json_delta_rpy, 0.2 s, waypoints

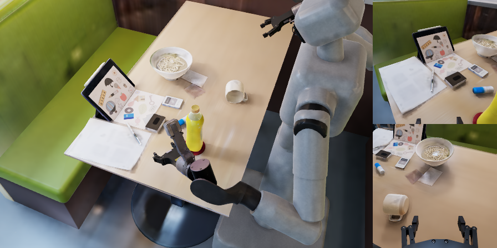R 250 -435 258, 76 31 -57, 36 -93 -2, 71. L 421 274 156, 72 -50 -48, -54 -84 6, 65. Camera 90 895 1090, 25 -61 -75, -93 -37 0

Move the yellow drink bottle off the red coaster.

{"left": {"position": {"x": -38.8, "y": -33.6, "z": 36.3}, "rotation": {"roll": -3.1, "pitch": -5.7, "yaw": -12.9}, "grip": 0.89}}
